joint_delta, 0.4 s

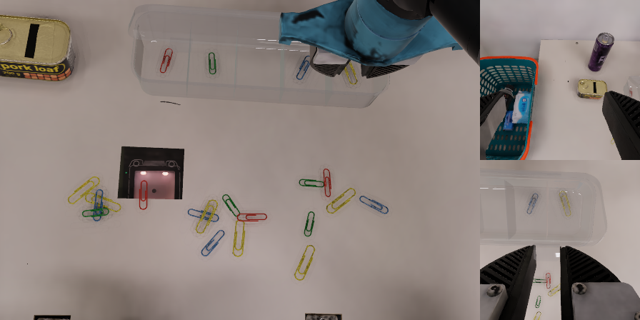R joints 23 93 -73 -6 66 28, 318 -170 117, 19 -2 -98, -1 -100 1, 21. L joints -1 42 -69 0 68 0, 213 289 339, 80 0 -60, 1 -100 2, 94. Camera 7 -11 699, 34 -7 -94, -1 -100 7

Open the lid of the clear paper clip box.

R500500499499500501514
